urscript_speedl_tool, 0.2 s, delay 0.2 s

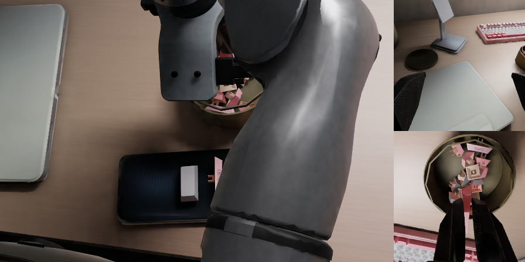R -119 618 301, 5 100 -2, -99 5 10, 7. L -459 518 231, 51 26 82, 86 -3 -52, 82. Camera 708, -22 92 32, 97 23 0

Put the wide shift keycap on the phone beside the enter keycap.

speedl(in_tool([0.000, -0.002, 0.001, 0.00, 0.00, 0.00]), a=5) # right
rq_move(255) # right
speedl(in_tool([0.000, 0.000, 0.000, 0.00, 0.00, 0.00]), a=5) # left
rq_move(0) # left
